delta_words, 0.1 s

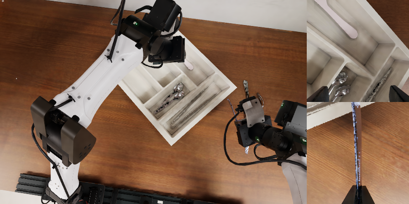R 282 642 103, -19 90 39, 94 4 35, 4. L 74 566 309, 48 85 22, 88 -45 -15, 54. Camera 747, 0 96 27, 100 0 0

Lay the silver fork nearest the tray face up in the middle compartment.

R left 40 up 23 away 11 tipaway 8 cw 7 tipleft 10 close 4 L up 37 near 13 tipaway 5 cw 12 tipright 3 open 1
